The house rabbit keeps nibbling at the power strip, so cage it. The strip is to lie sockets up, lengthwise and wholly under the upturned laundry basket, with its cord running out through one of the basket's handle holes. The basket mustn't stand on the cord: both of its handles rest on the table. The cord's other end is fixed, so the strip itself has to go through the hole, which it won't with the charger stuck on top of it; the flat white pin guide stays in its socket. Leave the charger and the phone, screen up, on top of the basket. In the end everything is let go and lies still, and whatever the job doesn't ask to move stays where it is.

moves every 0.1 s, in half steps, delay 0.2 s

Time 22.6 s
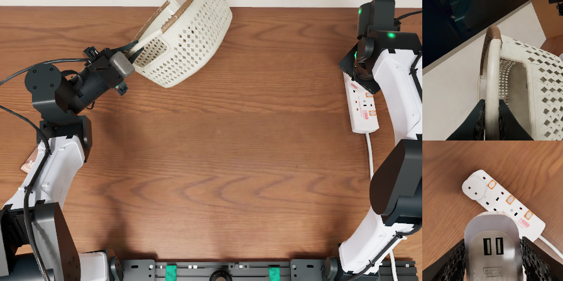C572 R594685353532589532574498432049 L469646349575497566560543433011

R450466482507448502490 L510506505449522466490
R448468483507446502490 L510508505448522468490
R448468483508446504490 L506510506447522471490
R448468483509446503490 L504514505445522473490
R450470482509446503490 L502518506446520475490
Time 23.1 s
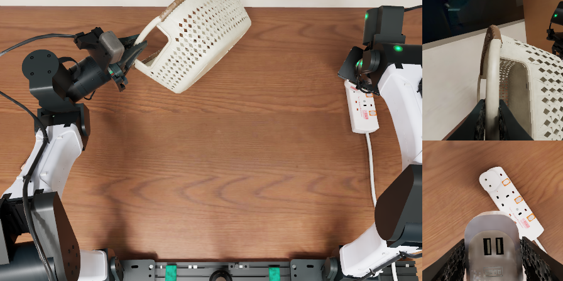C572 R589680351522588542589499455049 L471645350582499557557510419011

R450470480509446503490 L501520504447520479490
R450472480510446505490 L501522504446520481490
R452472481512448505490 L501524502447520485490
R454472481512448505490 L501524502450520488490
R454472479513448507490 L502526499453520490490
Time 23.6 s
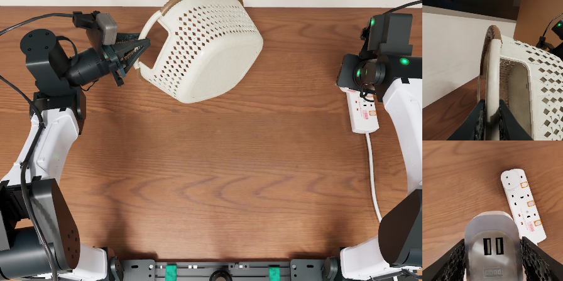C572 R583676348510587549598499482049 L472649353587509548549473417011

R454470479514448506490 L502526499456520493490
R454470479514448506490 L501530497460518494490
R452470480514448506490 L501528497465518494490
R452472480514446506490 L501530497464518492490
R449474478514446506490 L502532499466516492490
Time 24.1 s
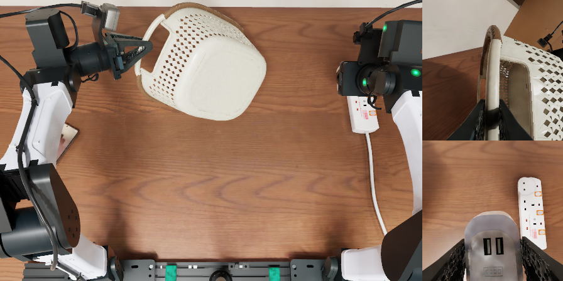C572 R579673346497584553600500505049 L472656354590522538544444430011

R448474474513446507490 L503534501465514490490
R447474472513446508490 L504538499463510489490
R449472472513446508490 L504544501461506489490
R449468472515446508490 L506548500458504488490
R425470482518450511490 L508556498453500485490
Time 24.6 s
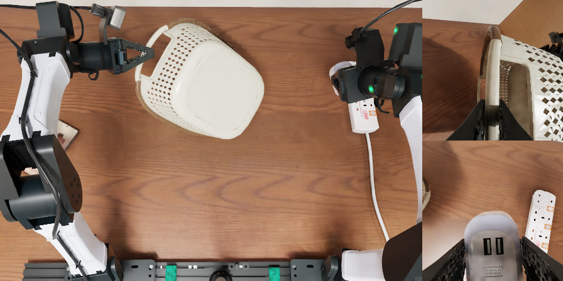C572 R574670344482582554595500532049 L471665354591533527542426448011

R401472491521454514490 L510560497451496484490
R385476494522456518490 L506572494447492483490
R375486489517458520490 L504590492443490484490
R379492488515460521490 L492604496456492495490
R383492487513462521490 L480614498471494507490
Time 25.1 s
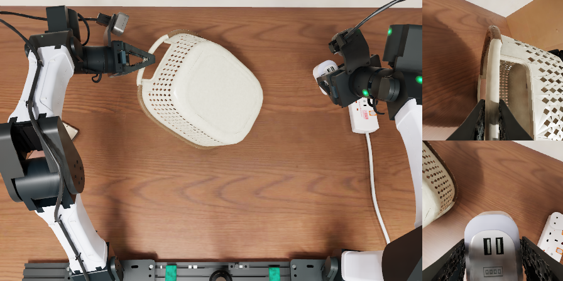C572 R559669345465576554584500554049 L471675357591535522540413470011

R413492483508470518490 L483600493480496510490
R413496483507470517490 L477610495490498520490
R406500488508468518490 L469626495495498531490
R417504484505472517490 L470620493492500528490
R414512481502470518490 L469632489493500532490
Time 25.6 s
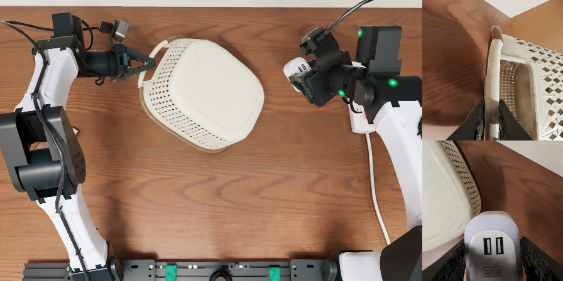C572 R544667346452570554574499567049 L468684359589538524544415472011

R407512483503470518490 L469642489497500537490
R419510481503472516490 L474632485496502535490
R416512478501472516490 L475642481492502534490
R410510482502470518490 L475648481495502531490
R420510479501474516490 L480630477494502527490
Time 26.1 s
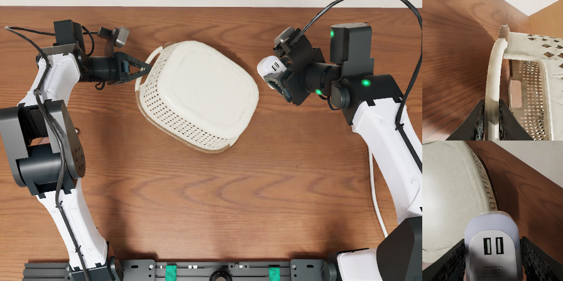C572 R532668348443565551565498576049 L465696362584547528554422468011

R415510476499470517490 L481638472489502526490
R410504480502470518490 L479642473492502528490
R423504480501472516490 L483628472491504524490
R421508481503472516490 L487604466487504519490
R422504487505474517490 L492576467490504514490
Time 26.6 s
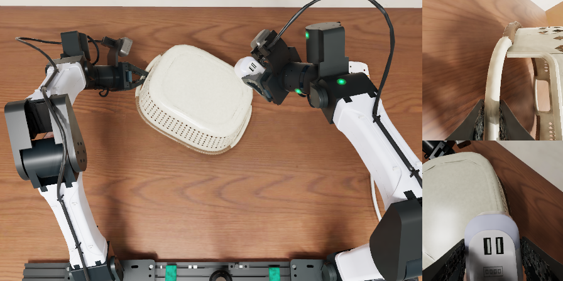C572 R520671348435562544556500583049 L463709363579553530561428467012

R431504482503476516490 L494560468491504511490
R443518478498480513490 L496556468490504509490
R455520483499484511490 L497554470490504509490
R458526480497486511490 L499554469492504507490
R467524475495486510490 L498548473492504507490
